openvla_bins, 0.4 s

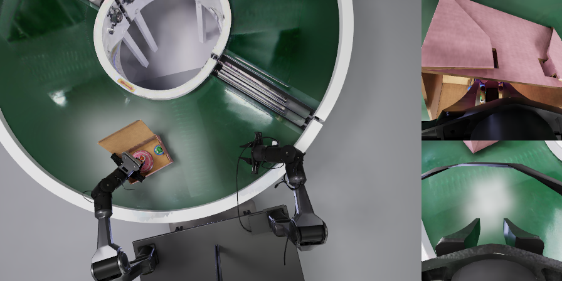R 131 48 1063, -67 -2 74, 9 -100 5, 37. L -310 97 1110, 33 -45 83, -76 -65 -5, 28. Camera 1189, 1 -4 -100

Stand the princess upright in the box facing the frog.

128 128 128 128 128 128 115 127 127 128 128 129 128 65
